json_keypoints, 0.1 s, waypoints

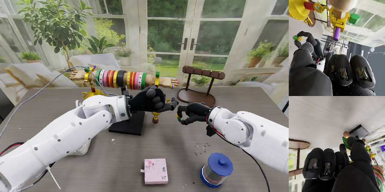R 528 -171 138, -5 68 -73, -100 -9 -1, 16, tips -13 -138 204, -3 -154 195, -10 -117 108, 4 -115 106, 15 -113 97. L 500 -84 284, 62 -51 -59, -12 -81 58, 49, tips -29 129 200, -12 177 193, -8 129 111, 4 125 96, 20 119 86. Camera 87 -21 690, 73 2 -68, 2 -100 -1
{"right": {"points": [533.9, -252.8, 225.5, 545.6, -169.1, 138.4, 509.6, -172.3, 137.9], "thumb": [-13.1, -137.8, 203.7], "index": [-3.2, -154.3, 195.1], "middle": [-9.6, -117.4, 108.1], "ring": [4.3, -115.4, 106.5], "little": [15.2, -112.7, 96.5]}, "left": {"points": [425.5, -22.9, 355.4, 496.2, -112.0, 304.2, 504.1, -56.6, 264.5], "thumb": [-29.0, 129.2, 200.2], "index": [-12.5, 177.3, 192.8], "middle": [-8.2, 128.7, 110.9], "ring": [4.3, 125.2, 96.4], "little": [20.3, 118.6, 86.3]}}

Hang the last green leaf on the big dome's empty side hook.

{"right": {"points": [558.7, -263.5, 221.7, 577.8, -169.2, 148.6, 550.8, -167.6, 148.6], "thumb": [-13.6, -137.2, 203.9], "index": [-3.6, -155.0, 195.6], "middle": [-9.7, -117.5, 108.0], "little": [15.1, -112.8, 96.4]}, "left": {"points": [425.6, -23.2, 356.2, 496.2, -112.7, 304.8, 504.3, -55.9, 264.8], "thumb": [-28.3, 129.5, 200.1], "index": [-12.0, 176.6, 192.6], "middle": [-8.1, 128.7, 111.0], "ring": [4.3, 125.1, 96.5], "little": [20.2, 118.7, 86.2]}}
